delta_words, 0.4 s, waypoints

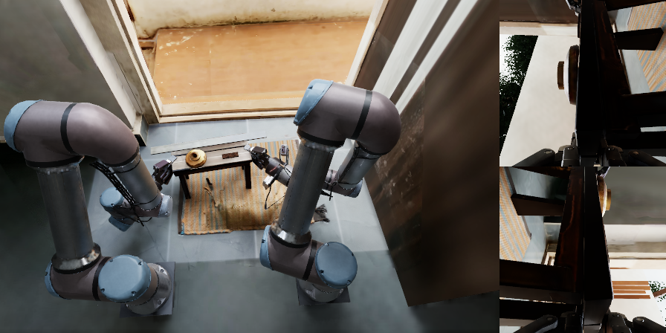R -11 1041 660, -79 0 61, 0 -100 0, 21. L -304 1042 609, 53 1 85, 0 100 -1, 21. Camera 1055, 0 87 49, 100 0 0

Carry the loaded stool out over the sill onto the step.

R right 2 up 37 away 8 tipaway 0 close 21 L right 2 up 38 away 9 tipaway 0 close 21
